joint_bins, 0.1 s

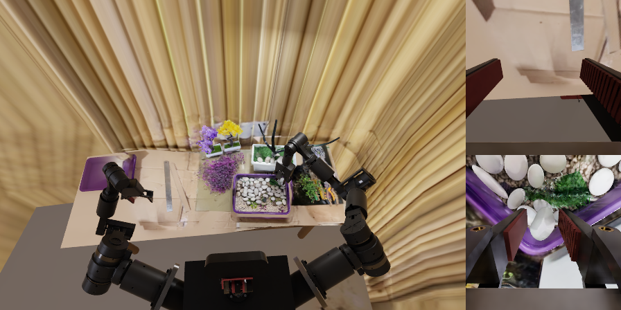R joints -52 58 73 -86 51 105 -95, 509 -287 40, 3 -3 -100, 70 72 0, 38. L joints 50 72 -96 -113 -48 142 -49, 377 457 173, 1 -3 -100, -1 -100 3, 86. Camera -118 3 1385, 52 -1 -85, -5 -100 -2

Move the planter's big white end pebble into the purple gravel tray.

127 127 129 127 129 127 128 102 128 128 128 128 128 128 128 255
